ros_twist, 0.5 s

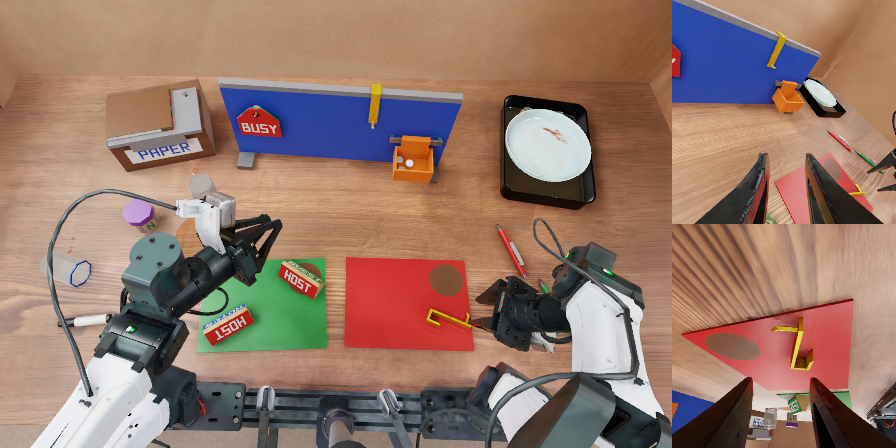R 152 -252 72, 21 46 -87, -94 34 -4, 40. L 246 104 209, 73 -66 -20, -52 -72 47, 26. Camera -47 1 799, 45 0 -89, 1 -100 1

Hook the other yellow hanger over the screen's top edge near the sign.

right_twist: {linear: {x: 0.001, y: 0.011, z: -0.027}, angular: {x: 0.02, y: 0.04, z: -0.07}}
right_gripper: {position: 0.040}
left_twist: {linear: {x: 0.000, y: 0.000, z: 0.000}, angular: {x: 0.00, y: 0.00, z: 0.00}}
left_gripper: {position: 0.027}
